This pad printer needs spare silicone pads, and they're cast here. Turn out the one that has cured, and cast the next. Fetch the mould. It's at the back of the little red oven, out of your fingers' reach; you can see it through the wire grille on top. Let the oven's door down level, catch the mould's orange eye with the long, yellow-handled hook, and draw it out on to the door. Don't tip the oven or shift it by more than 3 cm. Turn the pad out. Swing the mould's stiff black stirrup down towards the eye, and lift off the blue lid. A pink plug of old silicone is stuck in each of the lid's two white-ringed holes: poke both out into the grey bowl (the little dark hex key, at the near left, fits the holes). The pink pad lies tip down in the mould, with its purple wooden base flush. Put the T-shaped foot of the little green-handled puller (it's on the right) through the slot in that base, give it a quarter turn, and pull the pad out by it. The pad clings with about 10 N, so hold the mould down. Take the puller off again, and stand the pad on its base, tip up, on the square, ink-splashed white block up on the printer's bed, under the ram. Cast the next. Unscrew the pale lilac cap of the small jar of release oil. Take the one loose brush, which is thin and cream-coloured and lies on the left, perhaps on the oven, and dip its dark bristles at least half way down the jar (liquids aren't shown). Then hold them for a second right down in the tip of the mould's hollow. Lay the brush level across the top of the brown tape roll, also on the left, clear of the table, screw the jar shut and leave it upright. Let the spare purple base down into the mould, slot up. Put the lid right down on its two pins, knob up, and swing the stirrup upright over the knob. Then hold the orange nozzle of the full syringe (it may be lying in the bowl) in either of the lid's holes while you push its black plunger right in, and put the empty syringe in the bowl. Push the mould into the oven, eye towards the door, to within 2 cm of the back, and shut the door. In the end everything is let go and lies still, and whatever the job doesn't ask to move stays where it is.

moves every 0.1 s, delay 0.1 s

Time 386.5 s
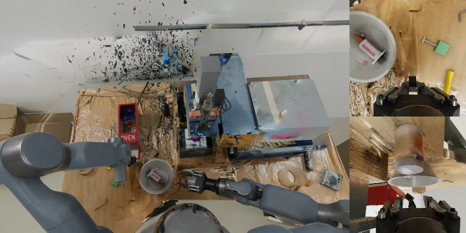C562 R510770313411538526472500404042e646697260 L450772336496598518401499488016e422620287

L495477533496500500500
L495481535497500500500
L495486534499499500500
L496491527499499500500
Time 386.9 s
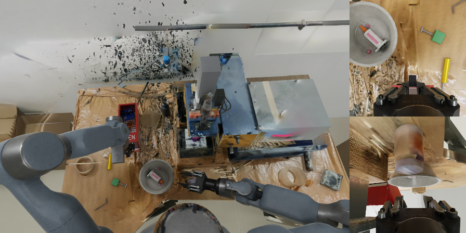C562 R510770313411538526472500404042e646697260 L449765346497599511401498487016e423619287

L497495517
L498497514500500500500
L498498513
L498498514499500500500
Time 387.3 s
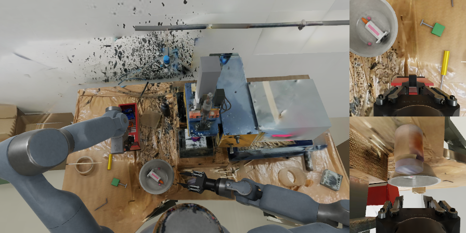C562 R510770313411538526472500404042e646697260 L448764352497600509401498488016e425620289

L498499511
L498499510
L499499508
L499499507499500500500e496505503
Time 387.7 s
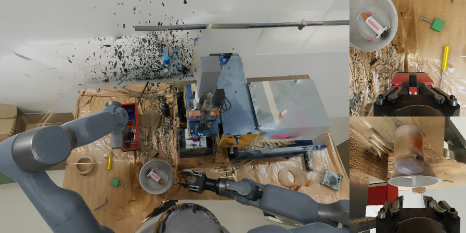C562 R510770313411538526472500404042e646697260 L448763355497600508401498488016e425622291

L499499507e495506503
L499499507
L499499506
L500499504
